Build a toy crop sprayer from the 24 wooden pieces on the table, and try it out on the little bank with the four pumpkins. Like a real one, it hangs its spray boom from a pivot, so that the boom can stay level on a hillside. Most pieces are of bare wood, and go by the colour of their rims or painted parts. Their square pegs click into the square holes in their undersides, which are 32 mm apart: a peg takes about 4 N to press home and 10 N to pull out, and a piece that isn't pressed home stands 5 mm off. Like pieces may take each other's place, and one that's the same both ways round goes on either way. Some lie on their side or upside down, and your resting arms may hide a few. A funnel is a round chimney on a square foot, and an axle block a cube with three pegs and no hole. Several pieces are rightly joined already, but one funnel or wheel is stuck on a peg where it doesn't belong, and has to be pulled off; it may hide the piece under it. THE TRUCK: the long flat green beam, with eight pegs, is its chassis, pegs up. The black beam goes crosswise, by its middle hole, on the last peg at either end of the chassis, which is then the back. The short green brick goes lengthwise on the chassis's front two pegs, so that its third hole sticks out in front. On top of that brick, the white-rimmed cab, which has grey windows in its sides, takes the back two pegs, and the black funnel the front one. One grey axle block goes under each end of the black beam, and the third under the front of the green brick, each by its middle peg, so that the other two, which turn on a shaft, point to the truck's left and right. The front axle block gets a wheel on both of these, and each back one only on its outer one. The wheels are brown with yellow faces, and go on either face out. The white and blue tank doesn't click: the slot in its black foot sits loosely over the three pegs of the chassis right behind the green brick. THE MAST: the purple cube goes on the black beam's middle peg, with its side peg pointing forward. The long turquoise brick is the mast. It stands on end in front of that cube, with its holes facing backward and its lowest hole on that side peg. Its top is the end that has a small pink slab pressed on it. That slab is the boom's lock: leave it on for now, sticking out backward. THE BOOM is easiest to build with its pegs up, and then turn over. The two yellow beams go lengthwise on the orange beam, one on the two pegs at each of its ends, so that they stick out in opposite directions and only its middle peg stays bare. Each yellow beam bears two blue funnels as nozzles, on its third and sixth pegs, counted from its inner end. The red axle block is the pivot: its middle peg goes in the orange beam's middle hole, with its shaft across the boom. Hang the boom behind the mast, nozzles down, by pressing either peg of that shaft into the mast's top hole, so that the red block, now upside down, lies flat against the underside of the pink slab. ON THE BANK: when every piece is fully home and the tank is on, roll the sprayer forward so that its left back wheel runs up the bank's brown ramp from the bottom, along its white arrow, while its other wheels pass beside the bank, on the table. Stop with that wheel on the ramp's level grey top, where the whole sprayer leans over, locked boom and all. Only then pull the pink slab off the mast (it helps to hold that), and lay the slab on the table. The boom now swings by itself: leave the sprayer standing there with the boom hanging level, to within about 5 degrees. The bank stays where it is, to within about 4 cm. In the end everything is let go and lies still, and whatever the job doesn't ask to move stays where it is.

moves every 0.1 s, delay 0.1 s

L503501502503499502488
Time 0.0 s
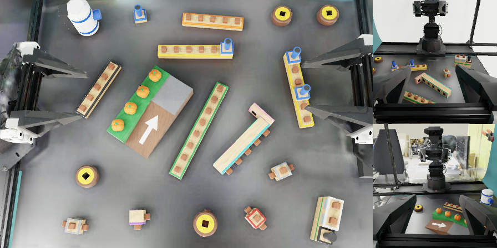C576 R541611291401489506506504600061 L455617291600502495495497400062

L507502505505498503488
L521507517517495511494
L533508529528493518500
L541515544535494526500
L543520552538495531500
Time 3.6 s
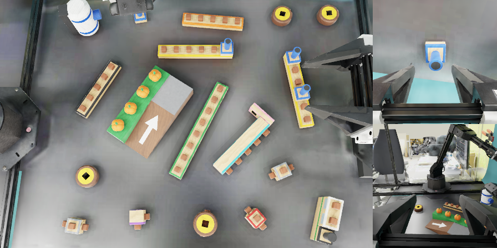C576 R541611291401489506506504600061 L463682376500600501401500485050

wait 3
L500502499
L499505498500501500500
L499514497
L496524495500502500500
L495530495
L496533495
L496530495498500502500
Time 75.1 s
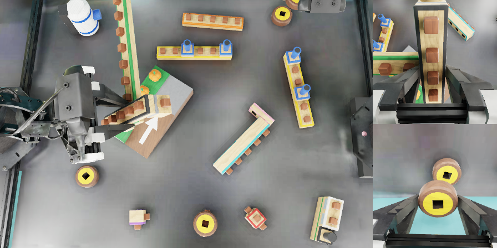C576 R559673371495600507400495502051 L472637289576563516514509401030

R433449480505497508490 L521476504500501486490
R435448473505497508490 L510488502502502494490
R438448469504498508490 L505494503502501497490
R441447462503498509490 L502497504
R444446459503498510490 L501497503
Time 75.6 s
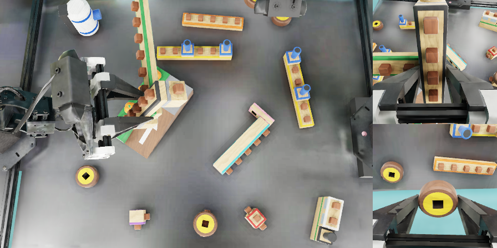C576 R531655359486599510401487499051 L480629289585550514514503401030

R449445454502497510490 L501498503
R452444451501497511490 L501498504
R458445447500497511490 L501498503
R462444444500497511490 L500498502
R467445440499497510490
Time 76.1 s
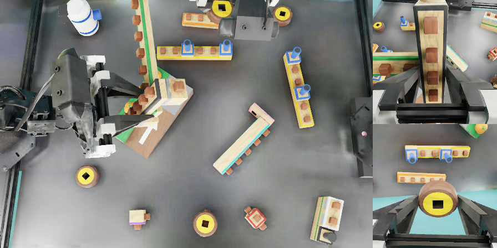C576 R511636339476597510403476496051 L480629290586549515515504401030

R471444437498497510490
R477444435497497511490
R482444434497497511490
R488444434496496511490
R493447434496496510490
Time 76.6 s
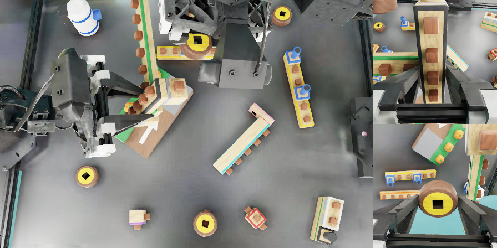C576 R500617311466594505406466493051 L480629290586549515515504401030

R495460448496497508490
R495473460497498507490
R496483475498498506490
R496490481498497505490 L500500503
R497491488498498504490
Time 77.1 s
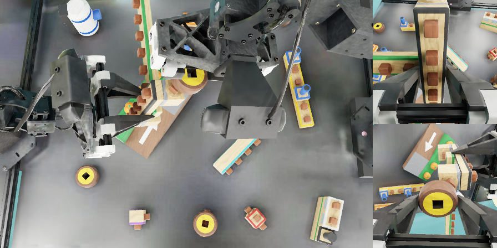C576 R497608294460592500409460492051 L480629290586549515515505401030

R499491496499500504490
R500491498499501503490 L500500497
R500492499499501503490 L500500497
R500491499500501503490
R500492499
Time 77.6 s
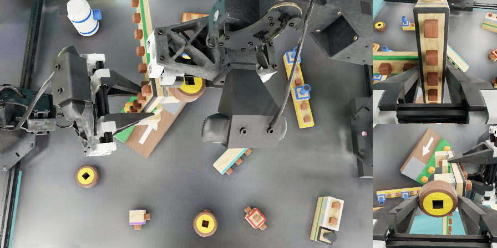C576 R497608292459591499409459492051 L480629291586549516516504401030

R500492499
R500494499
R500497500
R500497499
hold
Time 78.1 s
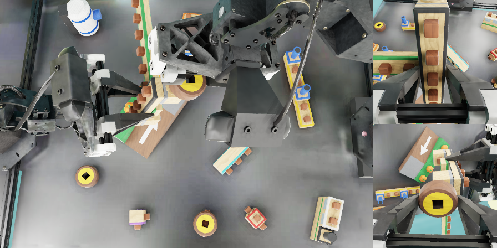C576 R497606292457590499410457492051 L480629290586549515515504401030

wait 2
R496499500499500499490
R493499500
R492503500499501497490
R493507500499501497490
R495508501
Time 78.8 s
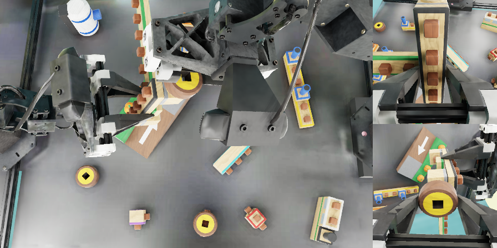C576 R496604292457590499410457493051 L480629290586549515515504401030

R496507500
R497507500
R498507500
R498507500
R498506499
R498506500
R499503501
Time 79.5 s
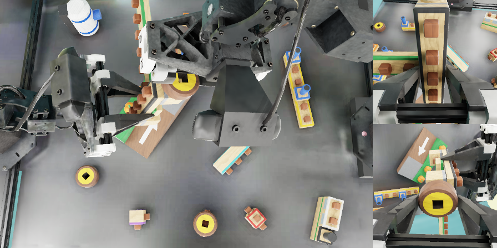C576 R495605292458591499410458493051 L480629290586549515515504401030

hold
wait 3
R501500501
R501501501500500499490
R501501501
R500502501
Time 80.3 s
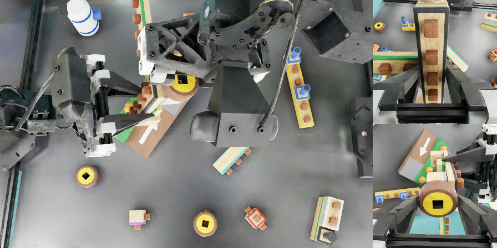C576 R495606292459591498409459493051 L480629290586549515515504401030

R499502501500500499490
R499503501
R499503501
R498503501500500499490
R498505501
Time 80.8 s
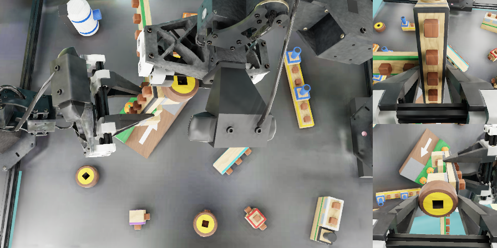C576 R494607292460592498409460493051 L480629290586549515515504401030

R497506501
R498505501
R498506501
R498506501
R498505501
R498506501
R498505501
R499505501
R500500500500500500490
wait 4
R500500500
R502495500
R504492500500500502490
R504493501
R504493501
R504495501501500501490
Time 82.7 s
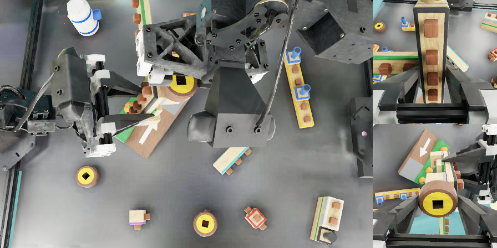C576 R494607292459591498409459493051 L480629290586549515515505401030

R503497501
R503499501501500500490
R503500501
R502501501501500499490
R501501502
R501503500
R500504501500500498490
R500504501
R501503501
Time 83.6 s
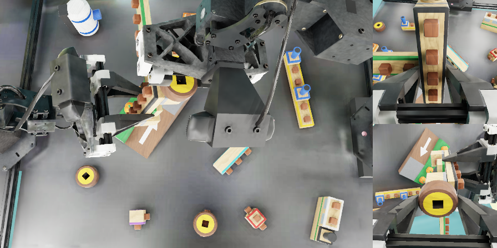C576 R494607292460592499409460493051 L480629290586549515515504401030

R500504500
R500503501
R500503500
R500503500
R500503500
R500503500
R501502500
R500502500
R501502500
R500503501
R500501500
R500499499500500500490
R503494500500500503490
R505489500499500505490
R505490500499500504490
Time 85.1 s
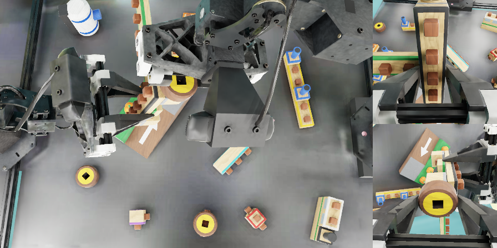C576 R494607292460592498409460493051 L480629290586549515515505401030

R506492501
R505495503
R504496503501500500490
R503498503
R503499503
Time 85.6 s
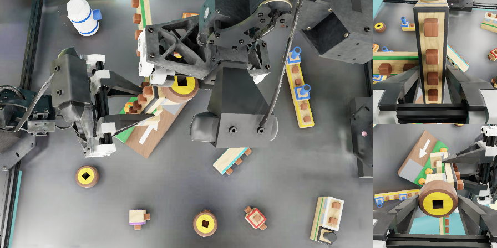C576 R494607292459591497409459494051 L480629290586549515515505401030

R501499502
R501501502500500500490
R501502502
R501504502500500499490
R501503502
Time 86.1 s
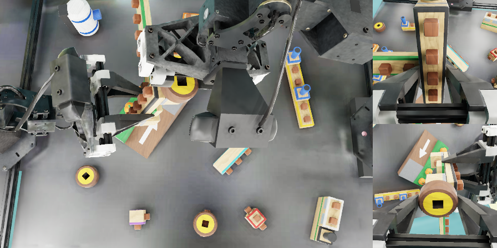C576 R494607292459591497409459494051 L480629290586549515515504401030

R501502503
R501502502
R501502503
R501502503
R501502503
R502501502
R501502502
R501501502
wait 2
R500500500
hold
R501498501
R502496500
R502495500
R502493501
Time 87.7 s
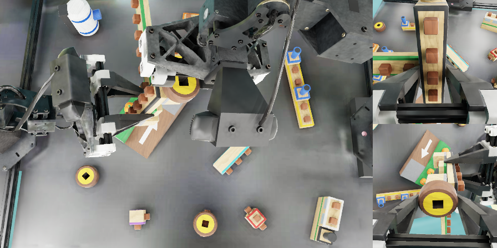C576 R495608292460592497409460493051 L480629290586549515515504401030

R501493500
R500492500
R500493499
R500492499
R499492499
